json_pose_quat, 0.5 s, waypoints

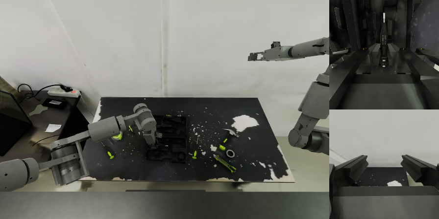R 740 -440 461, 74 1 -67, 1 -100 -1, 73. L 485 56 54, -1 -13 -99, -100 5 0, 15. Base. Camera 107 0 919, 59 0 -81, 0 -100 0
{"right": {"position": [0.740, -0.440, 0.461], "rotation": [0.006, -0.913, -0.001, -0.407], "gripper": 0.073}, "left": {"position": [0.485, 0.056, 0.054], "rotation": [0.050, 0.687, -0.723, 0.045], "gripper": 0.015}, "base": [0.000, 0.000, 0.000]}

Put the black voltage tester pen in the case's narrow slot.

{"left": {"position": [0.487, 0.057, 0.051], "gripper": 0.000}}
